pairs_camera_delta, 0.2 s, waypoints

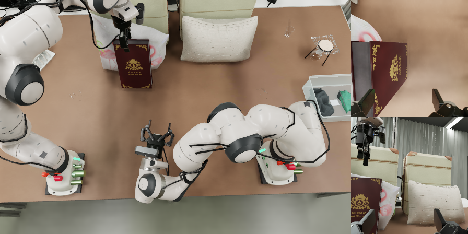R -68 19 1123, 20 -96 19, 97 17 -14, 88. L -216 -329 1135, 4 54 84, -1 84 -54, 88. Camera 1257, -1 -39 -92

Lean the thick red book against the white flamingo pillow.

R: position x=+0 y=+0 z=+0 | L: position x=-3 y=+2 z=+2 rotation rx=+0.1 ry=-0.2 rz=-0.1
